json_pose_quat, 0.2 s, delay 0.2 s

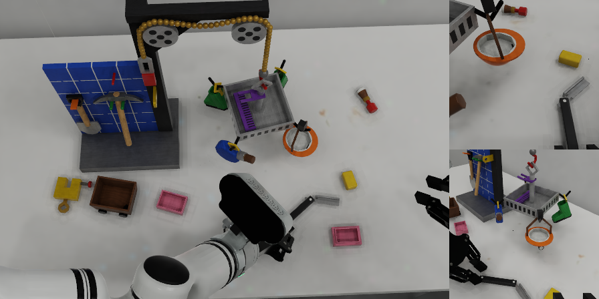R 304 -240 142, 55 59 -59, 73 -68 0, 23. L 300 -45 22, 40 -50 -77, -78 -62 0, 24. Camera 102 53 794, 39 -2 -92, -6 -100 0
{"right": {"position": [0.304, -0.240, 0.142], "rotation": [0.183, -0.818, -0.353, -0.416], "gripper": 0.023}, "left": {"position": [0.300, -0.045, 0.022], "rotation": [0.148, 0.847, -0.408, 0.308], "gripper": 0.024}}

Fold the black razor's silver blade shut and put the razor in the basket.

{"right": {"gripper": 0.022}, "left": {"position": [0.304, -0.052, 0.015], "rotation": [0.150, 0.848, -0.408, 0.305], "gripper": 0.023}}
